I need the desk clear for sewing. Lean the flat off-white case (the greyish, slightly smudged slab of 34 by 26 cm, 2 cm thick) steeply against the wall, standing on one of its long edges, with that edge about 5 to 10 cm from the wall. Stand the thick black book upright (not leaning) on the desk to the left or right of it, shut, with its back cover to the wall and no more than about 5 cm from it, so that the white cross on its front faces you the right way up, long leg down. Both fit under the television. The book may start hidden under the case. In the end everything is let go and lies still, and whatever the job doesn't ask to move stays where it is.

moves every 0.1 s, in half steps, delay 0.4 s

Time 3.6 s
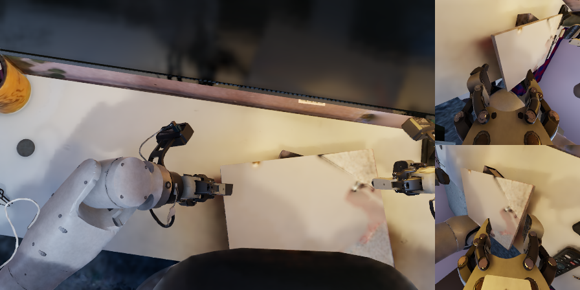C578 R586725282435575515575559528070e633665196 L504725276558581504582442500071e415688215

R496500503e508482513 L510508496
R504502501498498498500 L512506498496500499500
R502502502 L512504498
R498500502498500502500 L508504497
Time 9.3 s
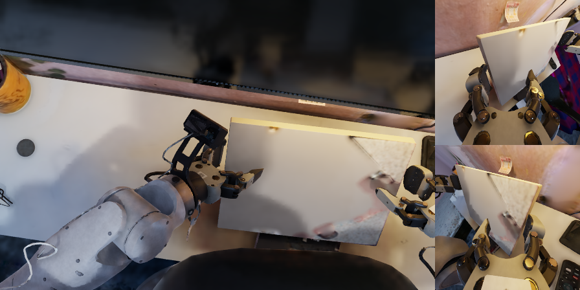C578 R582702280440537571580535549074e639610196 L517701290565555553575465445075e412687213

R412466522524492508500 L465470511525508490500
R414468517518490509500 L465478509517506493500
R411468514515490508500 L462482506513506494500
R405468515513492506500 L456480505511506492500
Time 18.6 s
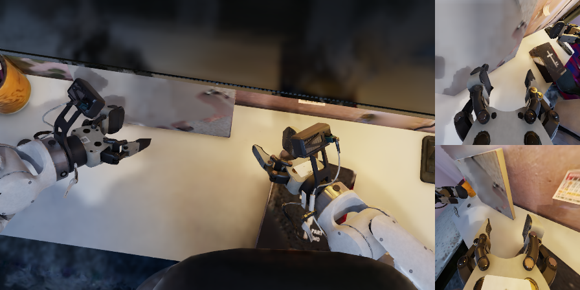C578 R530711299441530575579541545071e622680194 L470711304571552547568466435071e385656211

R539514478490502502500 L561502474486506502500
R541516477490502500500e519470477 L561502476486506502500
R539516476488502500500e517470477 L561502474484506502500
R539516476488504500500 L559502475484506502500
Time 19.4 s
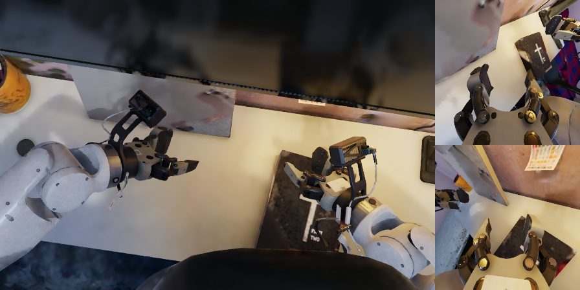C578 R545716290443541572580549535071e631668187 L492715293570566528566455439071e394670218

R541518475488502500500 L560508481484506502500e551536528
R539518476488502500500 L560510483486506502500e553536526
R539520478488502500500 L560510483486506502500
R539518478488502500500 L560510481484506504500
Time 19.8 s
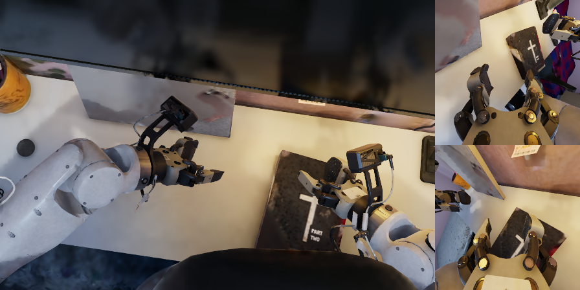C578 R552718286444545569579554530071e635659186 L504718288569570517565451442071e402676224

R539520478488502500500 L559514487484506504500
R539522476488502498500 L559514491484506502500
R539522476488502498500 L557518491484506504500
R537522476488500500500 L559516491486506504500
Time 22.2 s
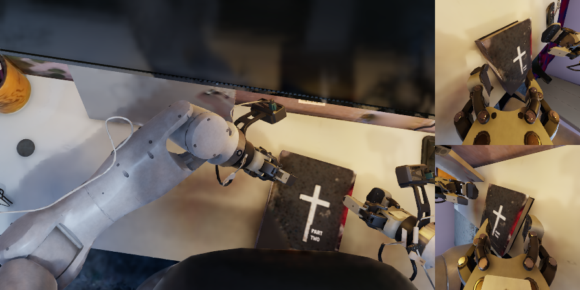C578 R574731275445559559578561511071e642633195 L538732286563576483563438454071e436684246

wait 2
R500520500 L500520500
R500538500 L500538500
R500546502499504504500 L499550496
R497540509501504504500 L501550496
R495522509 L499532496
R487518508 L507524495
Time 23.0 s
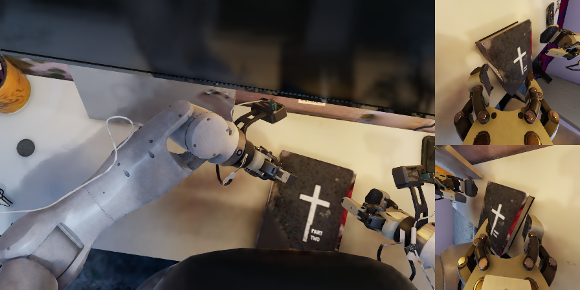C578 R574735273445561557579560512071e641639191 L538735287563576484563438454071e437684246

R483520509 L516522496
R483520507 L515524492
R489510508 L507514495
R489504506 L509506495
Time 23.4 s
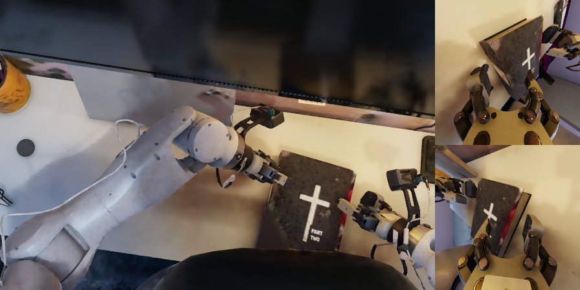C578 R573741274445560558578561511071e637653183 L539742286563576484563438454071e439685245

R487500506 L512502496
R486500504 L511502494
R486496502 L510500496
R486496500500500502500 L509498495500502500500
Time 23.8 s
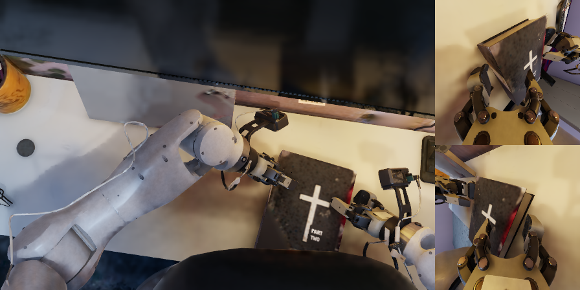C578 R571744275445560559578561510071e635658181 L541745285563576483563438454071e441686245

R486494500 L509496495
R488496500500498502500 L511494494
R490496502 L511494494
R490496502 L509496495
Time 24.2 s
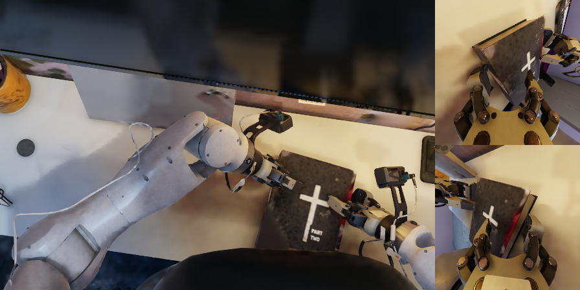C578 R569743276445559559578562510071e635659181 L543744284563576483563438454071e442686245

R492496501 L509496495
R492496501 L509494495
R492496501 L509494495
R492496501 L509496495
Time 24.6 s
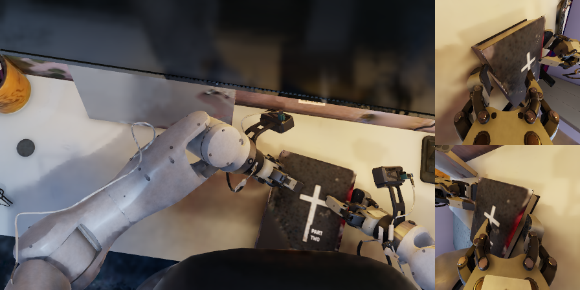C578 R568744276445560558578562510071e634660181 L543745284562577483564438454071e443686245

R492496499 L509496495
R492496499 L509494495
R492496501 L509494495
R478488501503498506500 L520486487499504494500
R464480502503496508500 L533478481499504492500
R466468501511496506500 L533464481506502489500
R468454501519496503500 L531452479512502486500
R467440499528492500500 L529436475522500482500
R470430501536490498500 L527428476527498482500
R472428500538490498500 L525426476529498481500
R472432500536490498500 L525428476529500481506
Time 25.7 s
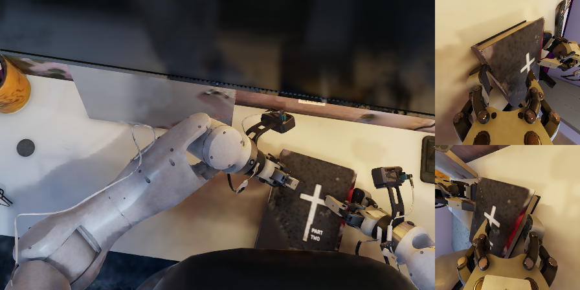C578 R568742276447558562580559513074e635658181 L544742285563576487564439452075e441686243

R472436502536492496500e502486490 L523432478529500481500
R472438504536492496500e498496486 L523434480529500481500
R475440508536492498500 L526436484529500481500e487512468
R476444512536492498500 L526438486529500481500e491512469
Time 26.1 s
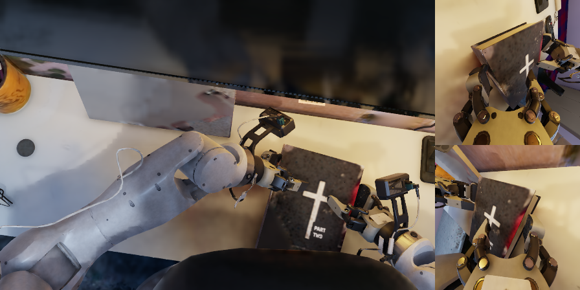C578 R568731277449545573583548528074e637652180 L544731286569572507563446444075e433688238

R478446516538492498500 L524440488529500481500
R478448518538492498500 L524440488530502483500
R481452519538492498500 L527446490530502483500
R483456519538494498500 L527450490532502483500
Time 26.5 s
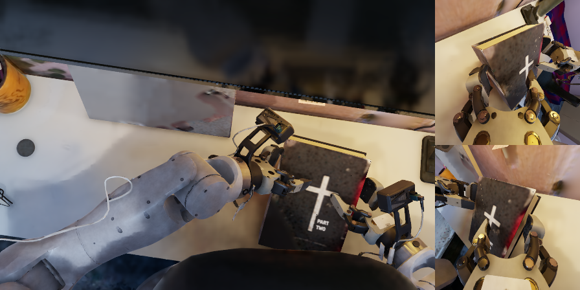C578 R568723279450530581585533540074e637652178 L544722288573563526562455436075e428689233

R483462519538494498500 L525456490532504483500
R481466521536492498500 L525458490530504483500
R483470523536492498500 L525464490530504485500
R483474523538494498500e461562498 L527468490530504485500
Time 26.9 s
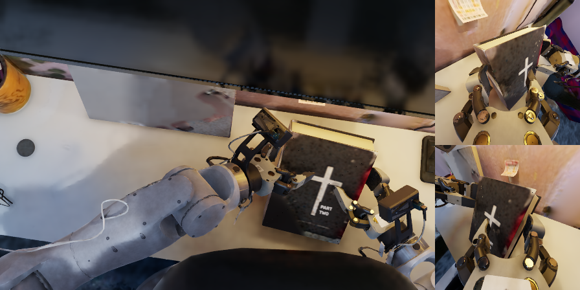C578 R568715284450509586586514549074e633659176 L545713292576548544562468429075e426690229

R483478523538494498500e458566503 L525474490530506485500e509510480
R483482523536494498500 L525476490530506485500
R483472537530496499500 L529462504515502481500
R483460549523496503500 L531448517503502479500
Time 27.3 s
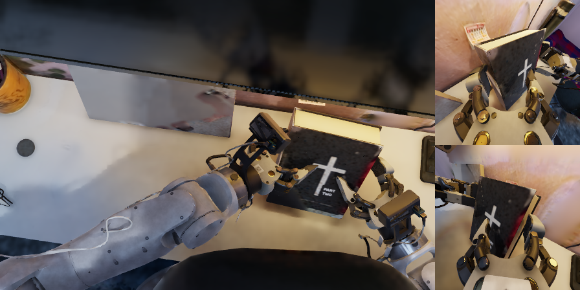C578 R569711288449491585586499551074e629667175 L545709295577533555562479425075e425690227

R481464531515494504500 L528454508502504486500
R475478506507492503500 L523466490503506491500
R472494492500492502500 L521480480501508494500
R472494492500492502500 L521480479501508494500
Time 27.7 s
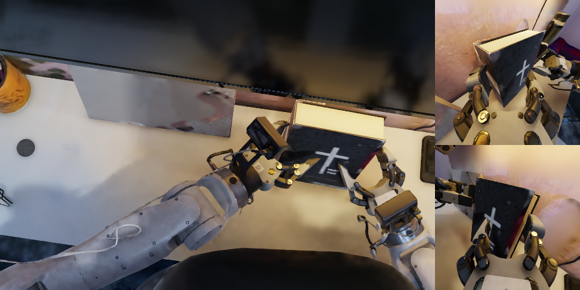C578 R571708295449476583586487549074e623676178 L546705300578520560563482424075e426691225

R472492492502492502500 L521478479503508495500
R472492490502492502500 L521478480503508495500
R472492490502492502500 L521478479501508494500
R472492492502492502500 L521478479501508494500
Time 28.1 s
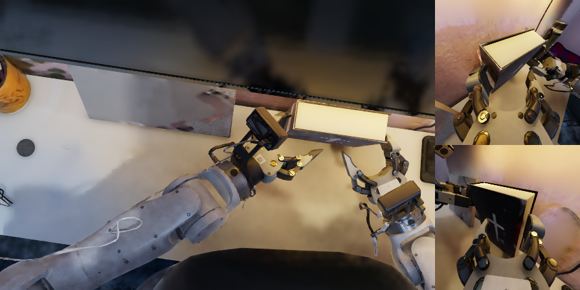C578 R571706297450474582586486548074e622678180 L546704301578519560563482424075e427691226

R472492492502492502500 L521478479501508494500
R472492490502492502500 L521478479503508493500
R471492482506492501500 L521480468507506495500
R469492472510492500500 L520480458511506494500
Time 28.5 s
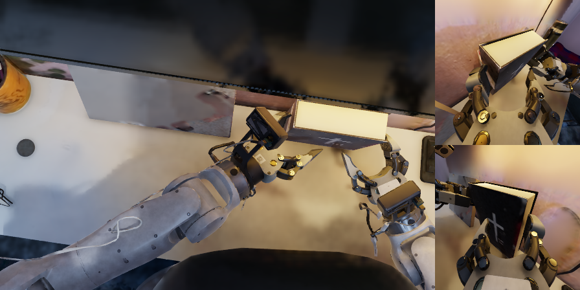C578 R571706297450474582586486549074e622678180 L546704302578519560563482424075e427691226

R473508480506492501500 L520496462505508495500
R474520492500492502500 L520508475499510496500
R475512506498492502500 L523502490497508496500
R476498514498492502500 L524490498497508496500
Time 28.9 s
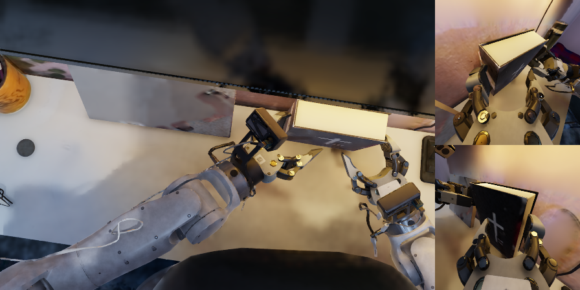C578 R571706296449472581586484548074e621678180 L546703300577516561563485424075e427692225

R476496514498492502500 L524486498497508496500
R475496508498492502500 L523488494499508496500
R475496506499494504500 L523488490499506496500
R472496504499492504500 L523488490497506496500
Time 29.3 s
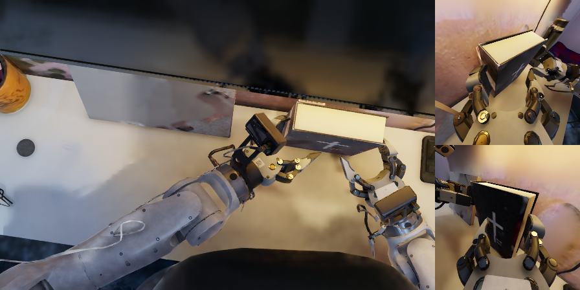C578 R571709298449473582586484549074e620680181 L546706302578518560563483424075e428692226

R472496504498492502500 L523488490497508496500
R472496504498492502500 L523488490499508496500
R472496500499492504500 L522488486499506496500
R471496496501492504500 L522488482499506496500
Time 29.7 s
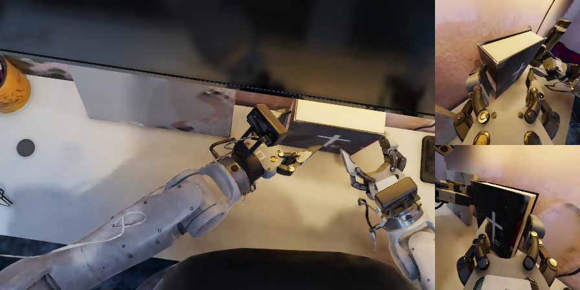C578 R572709300449474582586485549074e620681182 L547707305578519560563483424075e429691227

R470496492500492502500 L521488480499508496500
R470496492500492502500 L521488480499508496500
R470496492500492502500 L521488479499508496500
R470496490500492502500 L521490479499506496500
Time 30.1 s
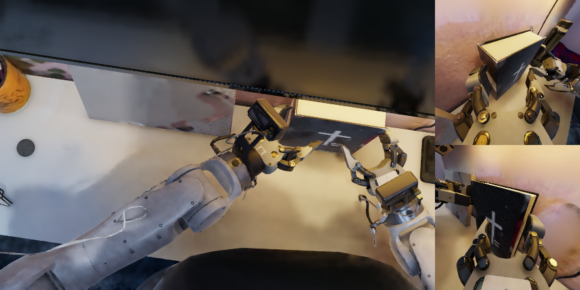C578 R572709302450475583586486548074e620681183 L547707306578519560563482424075e430691228

R470496490500492502500 L521490479499506496500
R470496490500492502500 L521488479499506496500
R470496490500492502500 L519490479499508496500
R470496490500492502500 L519490479499508496500
R487498496500496502500 L508494489500504498500
R502500500500500500500 L498500498500500500500
R511500494 L487500496
R519500489 L479498493
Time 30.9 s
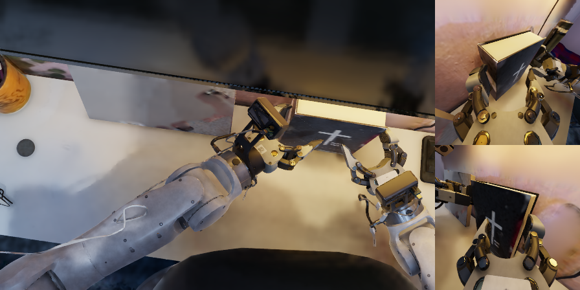C578 R572709302450475583586486548074e620681183 L547706306578519560563482424075e430691228

R520498471 L472496478
R517496455 L468494463
R515490439498500500540 L465488447500500500540
R516484435498498500540 L463484443500500502540
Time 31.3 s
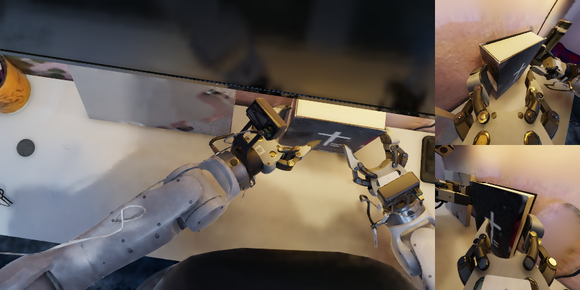C578 R574709300450474582586486548071e621679181 L545706305578519559562481424071e426691226

R515486439498498498537 L465484447500500502538
R513490455498498498518 L473488460500500500519e472494464
R511498464498498500507 L477498469500500500508e479496467
R509502468e501486482 L478502475
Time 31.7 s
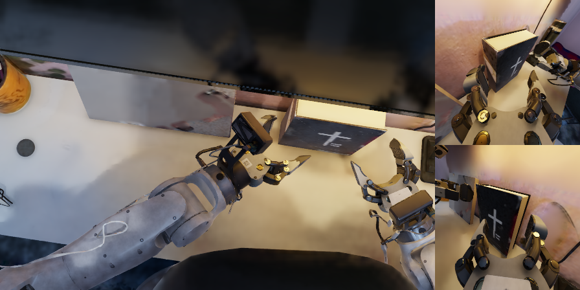C578 R577706290450474582586486549102e625673177 L539704297578519560563482424102e420690222

R508506472e499490482 L480504477
R506504477 L483502480
R505504481 L485504484
R504502485 L488502488
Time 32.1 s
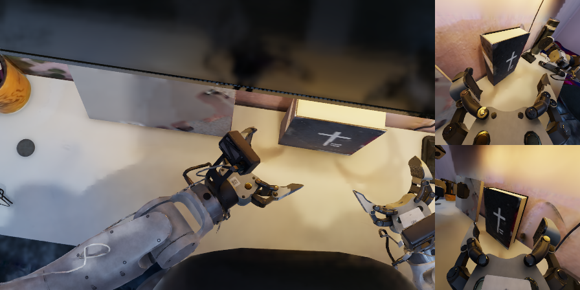C578 R580705282449474582586486549119e628667172 L534702290578519560562482424120e415688216

R504502487 L490502489
R504502489 L491502491
R504502489 L491502491
R504502489 L490502489
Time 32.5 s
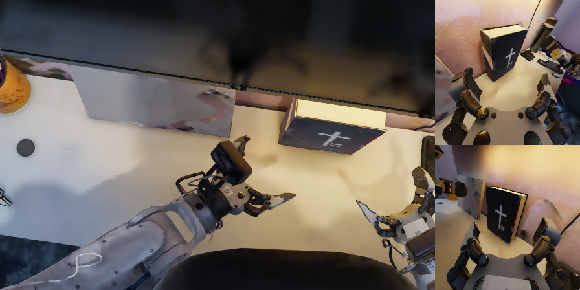C578 R581705279449474582586487549119e628665170 L532703287578519560562482424120e412687213

R503502491 L495500493
L497500496
hold
hold
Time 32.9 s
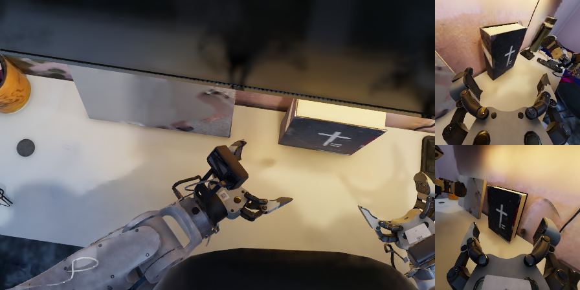C578 R581705276449474582586486549119e629663170 L530703285578519560562482424120e410686212

hold
hold
hold
hold
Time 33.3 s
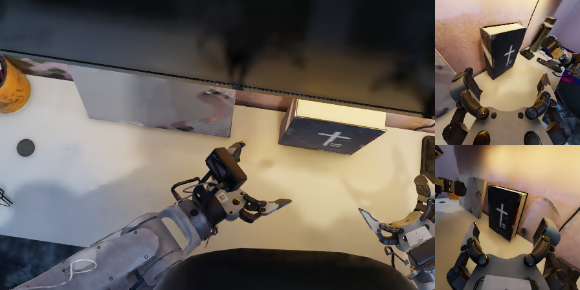C578 R582706276449475582586487549119e629663169 L530703284578519560563482424120e410686212

hold
hold
hold
hold
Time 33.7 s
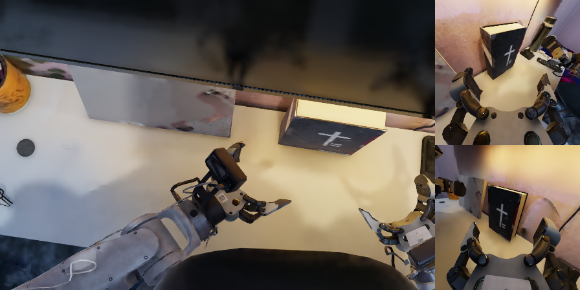C578 R582706276449475582586487549119e629663169 L530703284578519560563482424120e410686211

hold
hold
hold
hold
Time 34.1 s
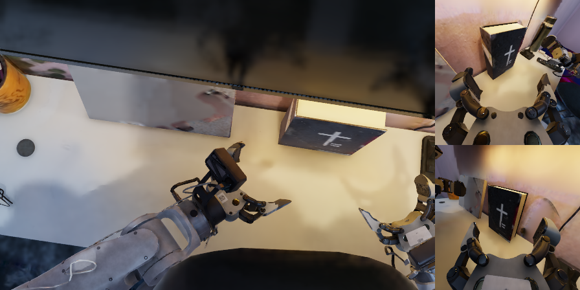C578 R582706276449475582586487549119e629663169 L530703284578519560563482424120e410686211

hold
hold
hold
hold
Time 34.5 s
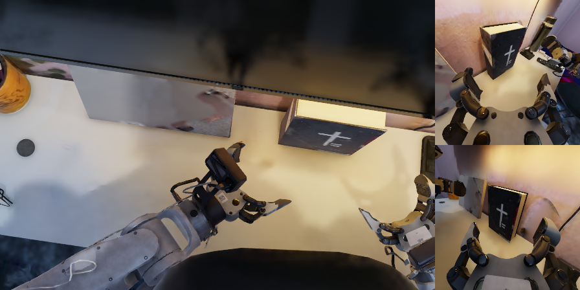C578 R582706276449475582586487549119e629663169 L530703284578519560563482424120e410686211

done
